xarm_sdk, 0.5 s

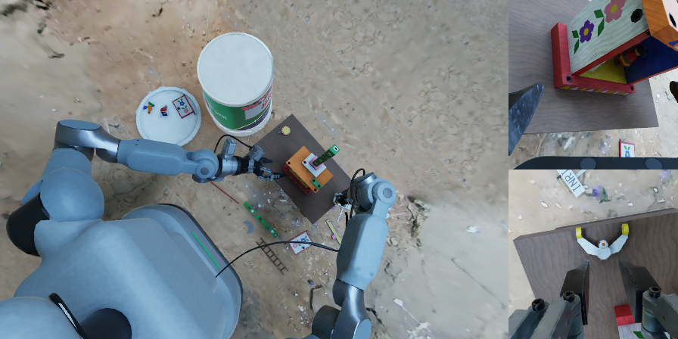R 557 -175 189, 1 5 -100, -99 11 -1, 27. L 439 54 228, 68 -54 -49, -8 -73 68, 101. Camera 274 3 1205, 9 11 -99, 77 -64 0
right.set_servo_cartesian([557.5, -175.5, 188.6, -179.5, 2.7, -96.2])
right.set_gripper_position(222)
left.set_servo_cartesian([438.7, 54.2, 228.0, 125.9, -32.7, 30.2])
left.set_gripper_position(844)

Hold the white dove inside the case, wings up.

right.set_servo_cartesian([556.1, -175.9, 170.5, -179.7, 2.6, -96.3])
right.set_gripper_position(219)
left.set_servo_cartesian([438.7, 54.0, 227.9, 125.8, -32.7, 30.1])
left.set_gripper_position(849)
